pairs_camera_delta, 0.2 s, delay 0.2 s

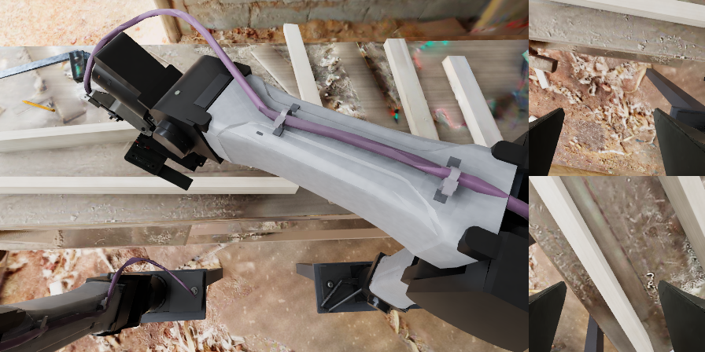R -136 -40 449, -44 2 90, 44 -87 23, 87. L -493 85 321, -11 -23 97, 99 -14 8, 87. Camera 566, 2 -33 -94

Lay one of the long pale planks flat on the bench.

R: position x=-67 y=+10 z=-3 rotation rx=+1.8 ry=-4.9 rz=-10.1 | L: position x=+0 y=-4 z=+1 rotation rx=+2.0 ry=+0.3 rz=+0.5
